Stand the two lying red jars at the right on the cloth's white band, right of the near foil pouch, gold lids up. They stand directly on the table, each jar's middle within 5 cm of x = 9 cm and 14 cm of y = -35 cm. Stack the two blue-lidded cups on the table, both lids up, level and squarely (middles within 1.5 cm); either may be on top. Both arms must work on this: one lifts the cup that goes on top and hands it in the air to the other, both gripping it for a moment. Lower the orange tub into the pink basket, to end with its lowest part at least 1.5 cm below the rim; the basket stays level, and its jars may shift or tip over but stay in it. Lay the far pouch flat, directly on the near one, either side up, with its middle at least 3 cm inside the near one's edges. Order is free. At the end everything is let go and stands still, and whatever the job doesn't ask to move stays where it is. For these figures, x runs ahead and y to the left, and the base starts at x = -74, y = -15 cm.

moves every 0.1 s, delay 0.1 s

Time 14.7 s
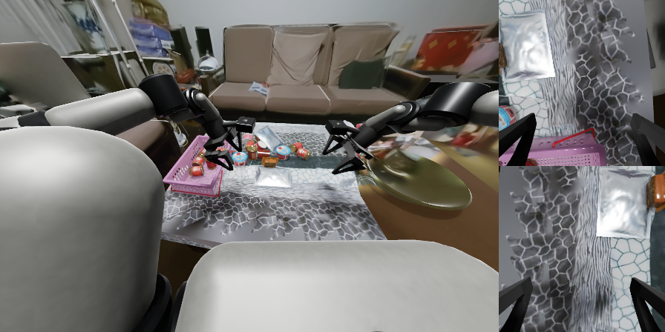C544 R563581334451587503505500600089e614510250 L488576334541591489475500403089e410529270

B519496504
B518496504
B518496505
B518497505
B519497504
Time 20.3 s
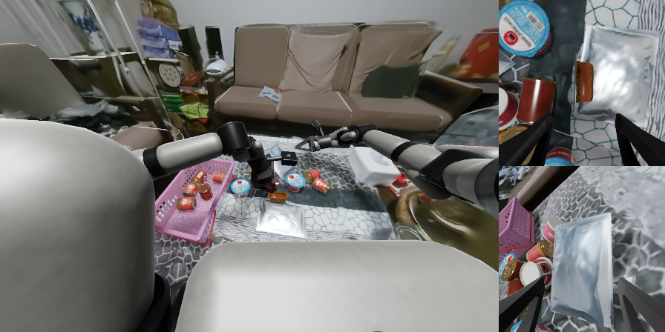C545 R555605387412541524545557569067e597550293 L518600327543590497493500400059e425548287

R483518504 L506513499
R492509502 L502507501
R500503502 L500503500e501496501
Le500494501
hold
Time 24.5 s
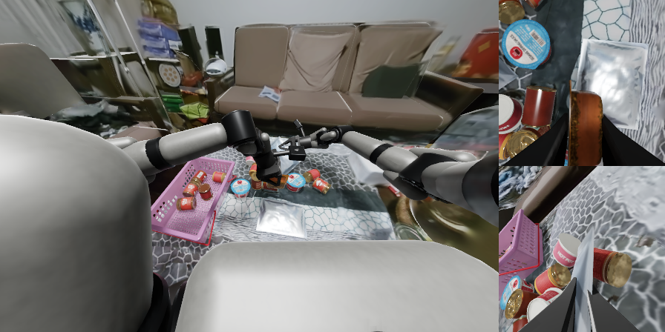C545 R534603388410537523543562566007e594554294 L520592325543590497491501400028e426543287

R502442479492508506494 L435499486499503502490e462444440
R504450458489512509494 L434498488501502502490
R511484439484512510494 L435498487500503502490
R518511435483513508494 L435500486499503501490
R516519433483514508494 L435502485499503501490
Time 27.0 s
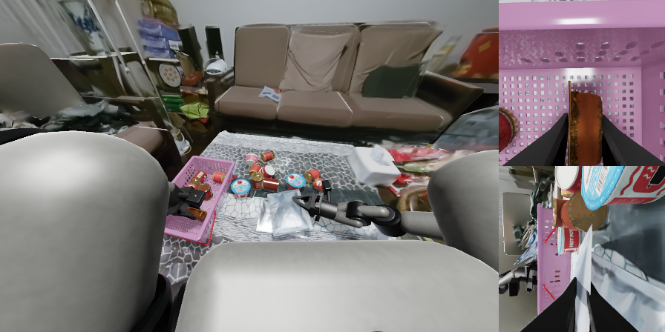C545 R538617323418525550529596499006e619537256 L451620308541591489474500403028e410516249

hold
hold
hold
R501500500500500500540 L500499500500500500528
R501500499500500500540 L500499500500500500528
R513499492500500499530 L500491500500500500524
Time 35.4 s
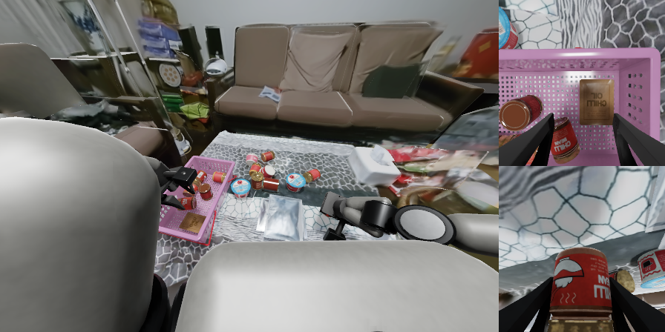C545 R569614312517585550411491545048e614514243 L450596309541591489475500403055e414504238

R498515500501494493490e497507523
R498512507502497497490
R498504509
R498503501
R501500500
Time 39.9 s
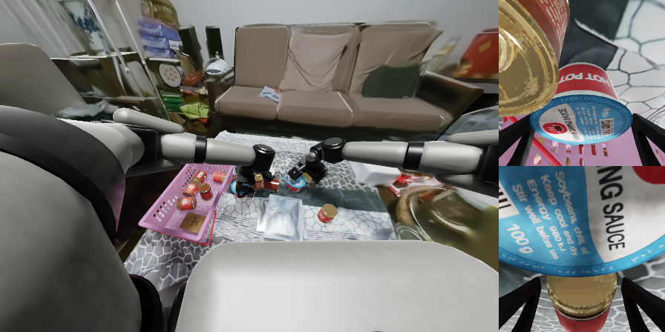C545 R569626357523597509460501592073e603537285 L487621339469595496509499400089e446535300

hold
hold
hold
R500499500500500500460 L501500500500500501460
R500499500501500500460 L501500500500500501460
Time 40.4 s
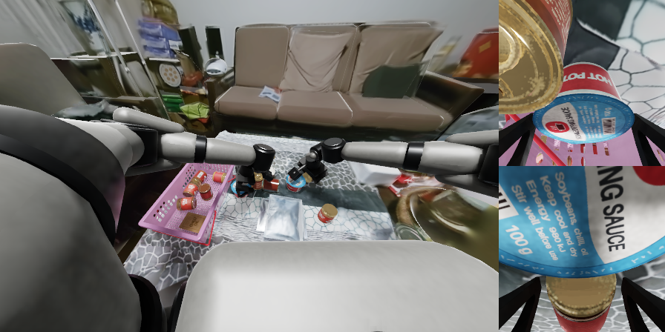C545 R569626357523597510459501591066e603537285 L487620339469595497509500400085e446535300

R500500500501500500460 L500500500500500500460
R501500500500500500460 L499500499500500500460
R501500500500500500460 L499500499500500500460
R501500500500500500460
R500487499500501501490 L507486493
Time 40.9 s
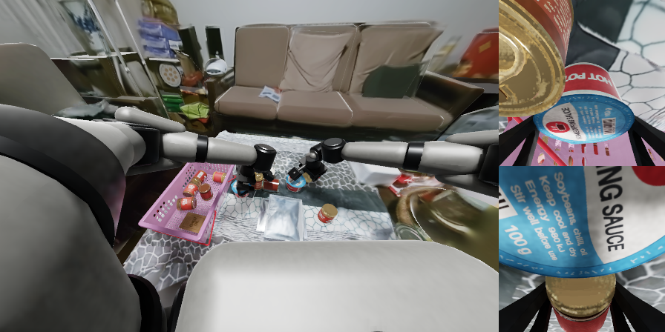C545 R569626357523597510459500591048e604536284 L487620339469595497508500400080e446534300

R500475499 L515471486500502500490
R503468495503506508490 L516469490500515500490
R508467492505511515490 L511476495500527500490
R513471488505514518490 L504482495500531501490
R514473486505515519490 L500482499500531501490
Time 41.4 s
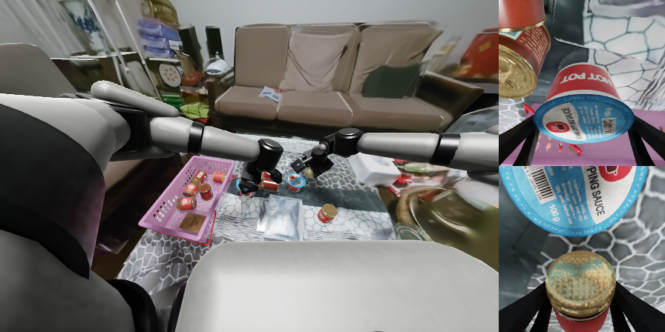C545 R568614355508599513467490594048e608530277 L493610335469595505482499402080e445524298

R513481480505515519490 L502480501501532500490
R515487477505515519490 L502480501502531500490
R517494473504515519490 L504483500501531501490
R517497471504514519490 L508485500501532501490
R517499470505514520490 L511487500501532500490
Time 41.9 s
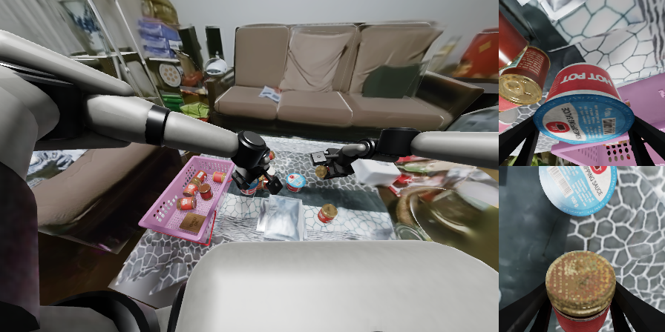C545 R573606344478594525498474597048e615519259 L496602334477595520430498429080e438512288

R517500469505514520490 L512489499501532500490
R518501469504515519490 L513490499501531500490
R517499471504515519490 L513491499501531500490
R517498471505514519490 L513491500501532500490
R519499471505514519490 L512489503502531501490
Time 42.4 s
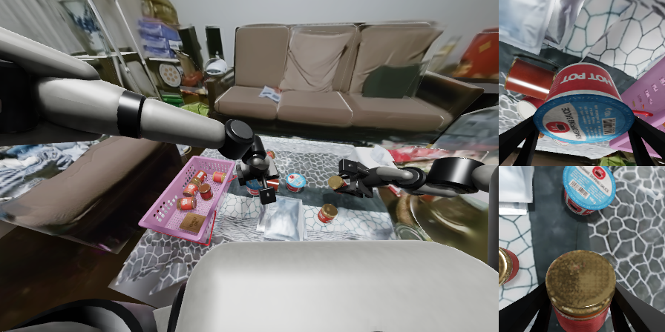C545 R578606329452578541531470590048e615511244 L504599331493596529402499481080e435507283

R520499472505515519490 L513488503502531500490e497501500
R518499472505515520490 L515490501501532500490e498504503
R516501473505515520490 L513495499500531500490
R516504474504514519490 L513499497500531501490
R513510479504514519490 L518499496500532500490
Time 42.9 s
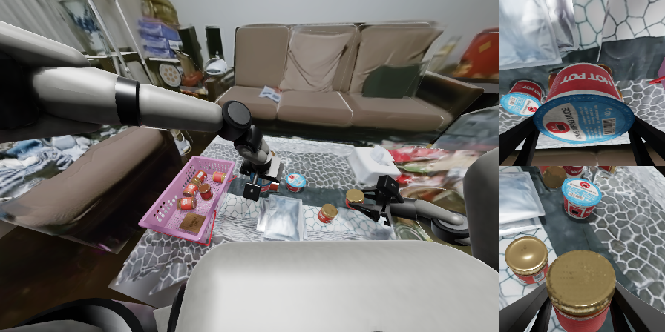C545 R586606314441553561561480576048e614510241 L510594330510595529408498538080e435507283

R511517483505514519490 L518500495500532500490
R504521487504511518490 L516501494500531500490
R502522490503509516490 L516501494500531500490e503521516
R502519494503507512490 L515501495500527500490e502523516
R501519496502506509490 L513503494499522500490
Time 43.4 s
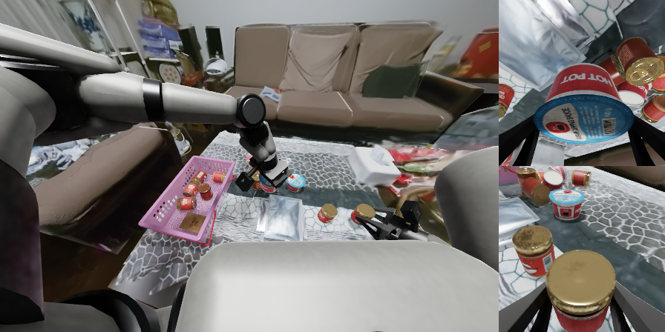C545 R591614306443530576579495561048e617524247 L518593329524595520443497582080e438512290

R500517498501503505490 L510503492499516500490
R500514502 L509500496500511499490
R500506503 L505499498500506500490
R500500503 L503499499
R501498502 L502499500
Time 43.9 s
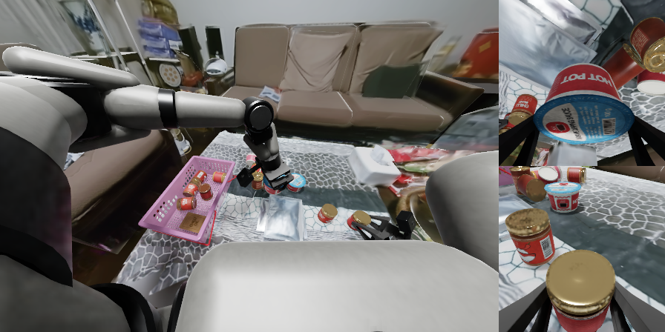C545 R591621305444527579582500558048e618533250 L521595327527595513461499592080e439517293

R500498502
R500498502
R501498502
R500499502
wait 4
R500499500500500500540
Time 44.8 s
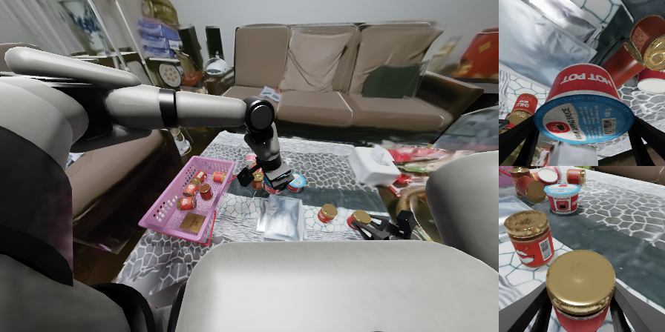C545 R591620306444526579582499558048e618533250 L521594327527595513461498592080e440517293

R500498500500500500540
R503482496500500500537
R506467492500500500517
R495456499500490499500
R482455508499480498500
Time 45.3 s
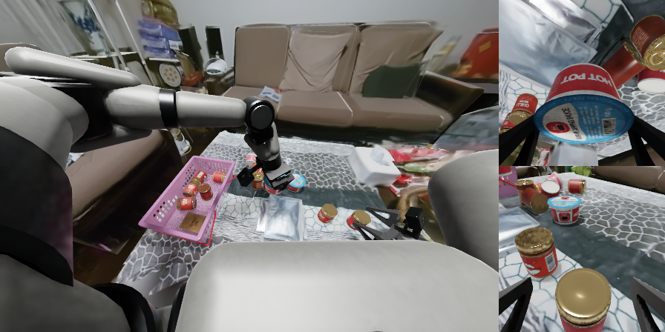C545 R590612304442525577580500560089e618527248 L521594327527595513461498592080e440517293

R466466521500473498500
R458478526500469499500
R450488528500467500500
R445490529500467501500
R444492529499467501500
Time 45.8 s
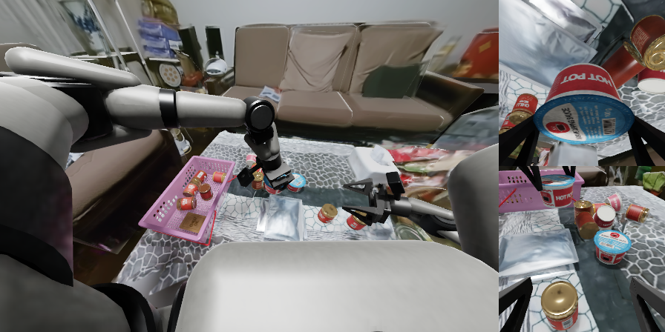C545 R572599316412527539540499592089e617520249 L522594327527595513462498592080e440517293

R445492529499467501500
R447493529500468500500
R447493528499468500500
R453496519499472501500
R458498511500476501500
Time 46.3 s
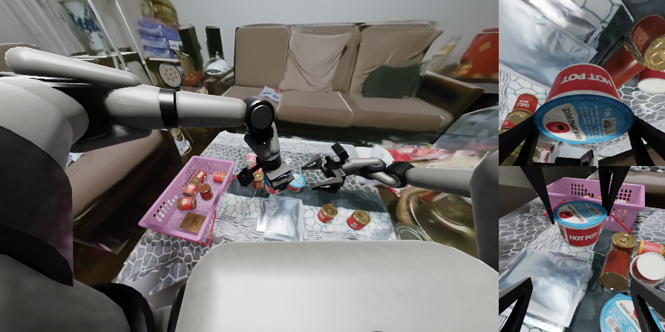C545 R546594332405526485484499599089e616535266 L522594327527595513462498592080e440517293

R471505499499482499500
R480506494499488499500
R491504495499494499500
R500503498
R502503499
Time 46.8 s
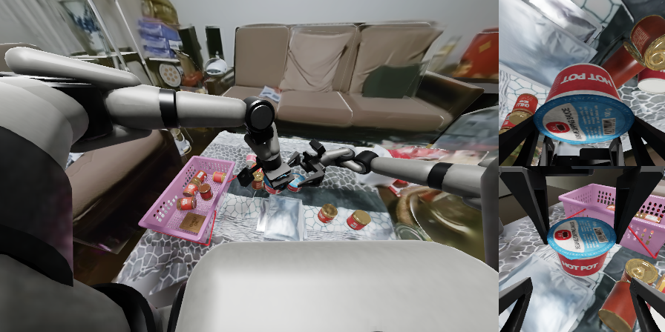C545 R534595332410524464463499593089e611544276 L521594327527595513462498592080e439517293

R502503498
R502503498
R502503498
R502502499
hold
hold
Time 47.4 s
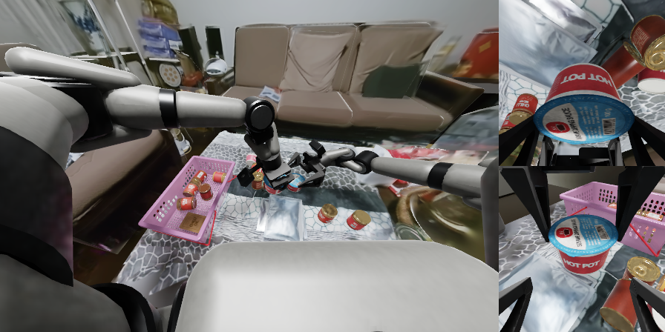C545 R534596332410525463462500593089e611544276 L521594327527595513462498592080e439517293

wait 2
R486503495
R472505491
R464505488
R465505488
R473505491
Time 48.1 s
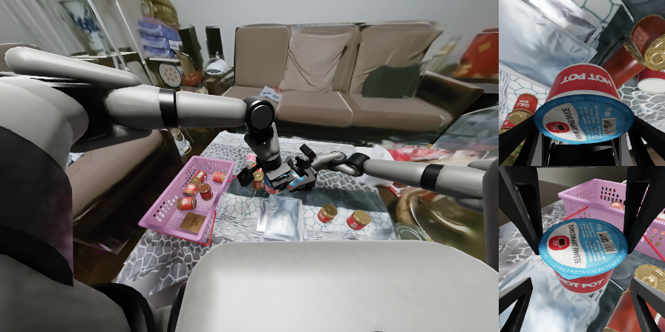C545 R526598328411526463462500592089e610545277 L521594327527595513462498592080e439517293

R477505492
R485502496
R493500498
R497499500
R497499500
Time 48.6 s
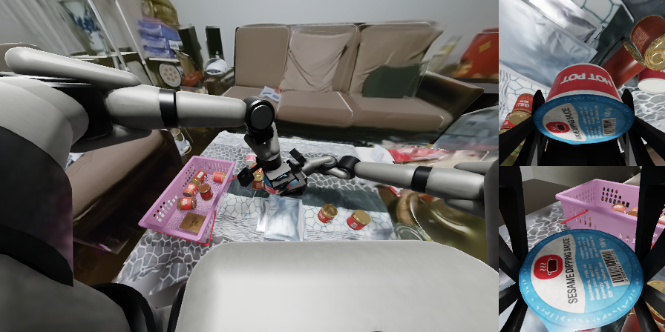C545 R519600326411526463461500592089e608547278 L521594327527595513462498592080e439517293

R497499500
R497500500
hold
hold
R499500499500500500460
R499500500500500499460
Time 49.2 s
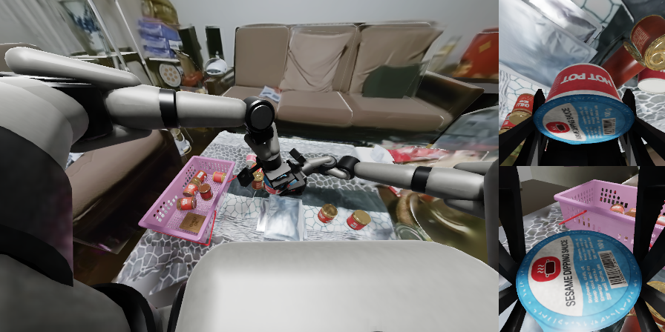C545 R519600326411526464462500593089e608547278 L521594327527595513462498592080e439517293

R500500500500500499460
R500500500500500500460
R500500500500500500460
R501500501500500500460
hold
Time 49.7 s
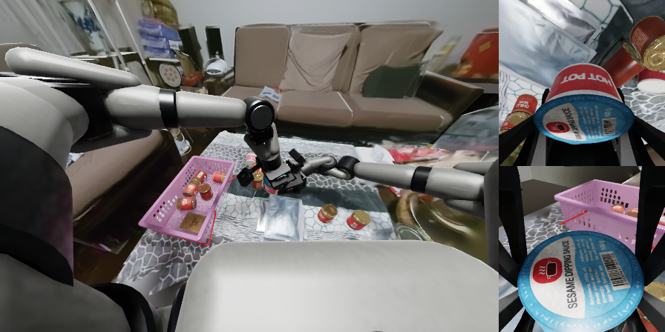C545 R518600326411526463462500593070e608547278 L521594327527596513462498592080e439517293

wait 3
L500500500500500500514
L500500500500500500511
L500500500500500500509
hold
hold
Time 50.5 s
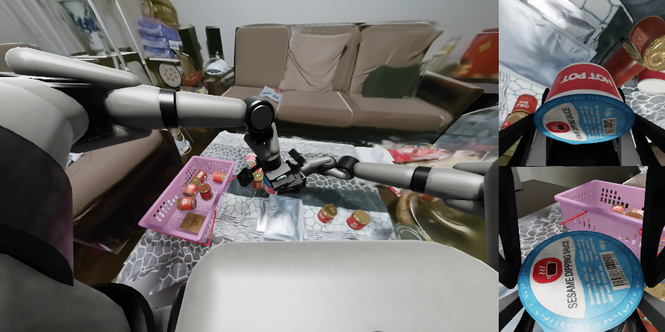C545 R518600326411526463462500592070e608547278 L521594327527596513462498592088e439517293

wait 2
R513502506500502500490 L498493499
R526504513500503500490 L496486498
R540507525500510500490 L492479496500498500500
R548509535500518499490 L487478494500497500500
R549511535500520499490 L484481493501494500500
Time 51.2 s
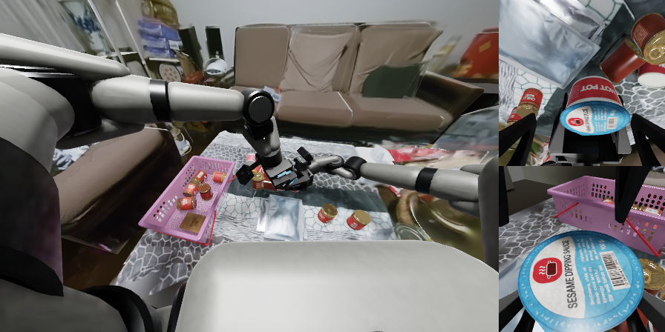C545 R528602333408526471470500595070e609548277 L521589325528595512461499592089e438513291

R545510534500519500490 L483484492500491501500
R534509526500515501490 L484487494501491501500
R525509519500511501490 L486490495502493500500
R514512510500506500490 L489494496501495500500
R507513507501504500490 L491496498501495501500
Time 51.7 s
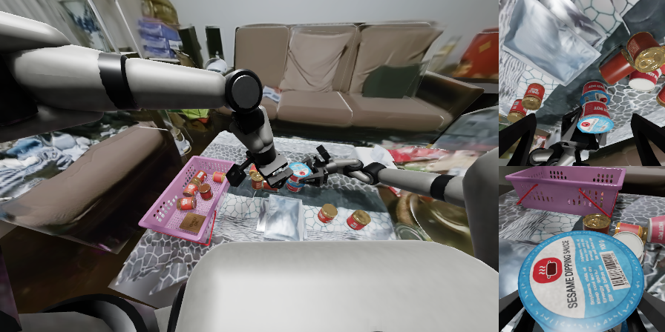C545 R546608345404527494494501600070e611549274 L515581320527595514452501588089e433506283

R502514504 L494498501501497501500
R499514501 L496500502
R499508501 L497500502
R500501502 L497501502
R500499502 L497501502
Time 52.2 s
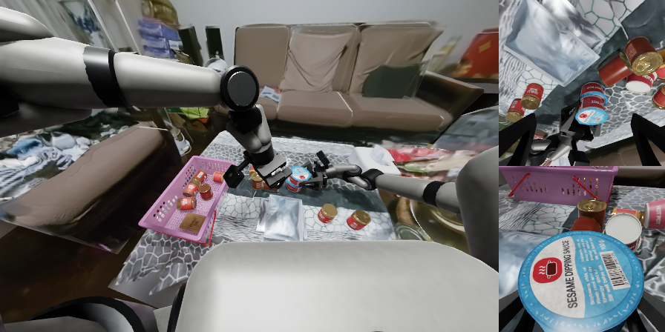C545 R547614346404527497497501600070e610553275 L514580319527595515450500586089e432505281

R500499502 L497500502
R501499502 L498500502
R501499502
hold
hold
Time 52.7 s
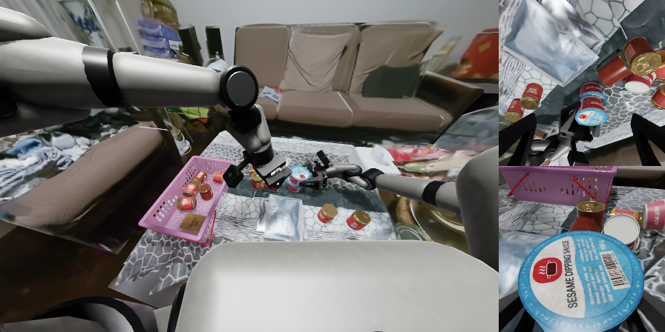C545 R547614346404527497498501600070e610553275 L513580319526595515449500586089e432505281

hold
R501499500500500500521
R501499500500500500521
R513496500500500500518
R526493500
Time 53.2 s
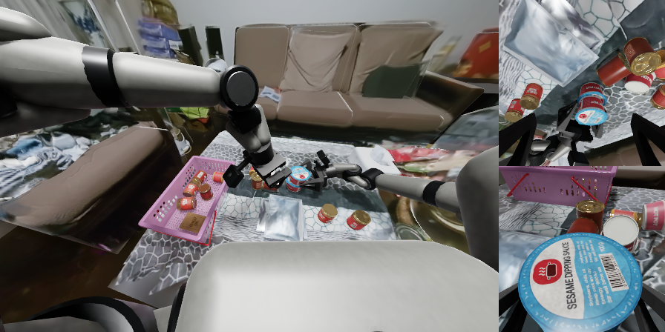C545 R547613346404527498498500600087e610553275 L513580319526595515449500586089e432505281

R536485500
R540481498
R531474498
R522469499
R514473499
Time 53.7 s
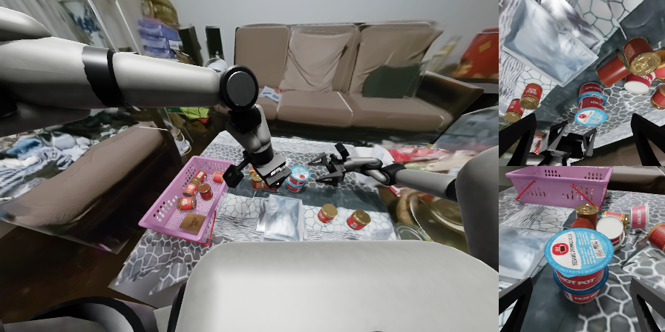C545 R562604347404526499498500600089e613548272 L513580319526595516449500586089e432505281

R508481498
R504492497
R502498496
R501500497
R501500497
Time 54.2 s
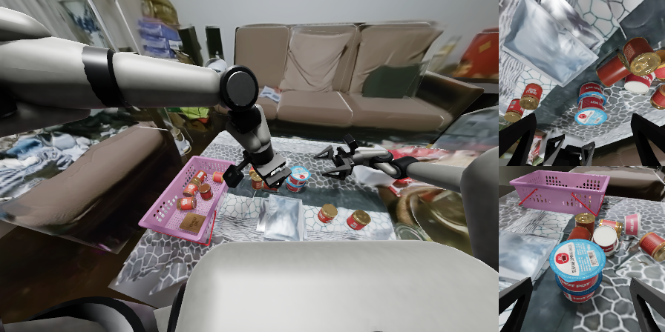C545 R565598348404527499499498600089e615543270 L513580319526595516449500586089e432505280

R501500497
R501500497
R501500498
hold
hold
hold
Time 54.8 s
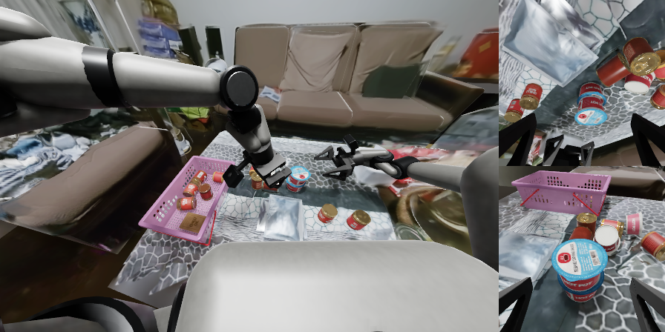C545 R565598347404527498498500600089e615543270 L513580319526595516449500586089e432505281

hold
hold
hold
hold
hold
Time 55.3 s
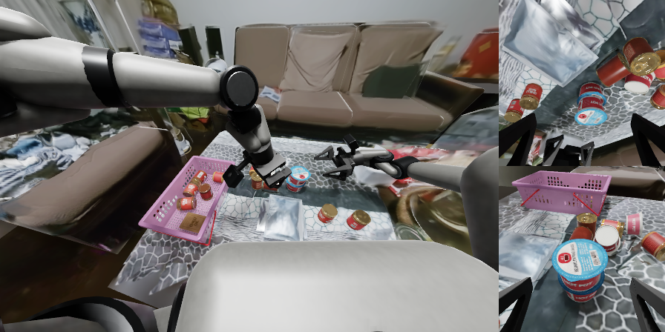C545 R565598347404527498498500600089e615543270 L513580319526595516449500586089e432505281

hold
hold
hold
hold
hold
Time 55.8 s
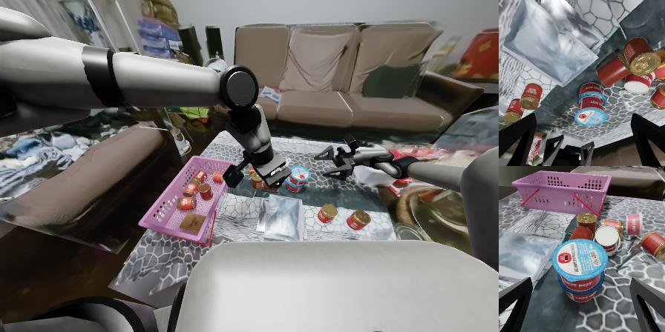C545 R565598347404527498498500600089e615543270 L513580319526595516449500586089e432505281

done
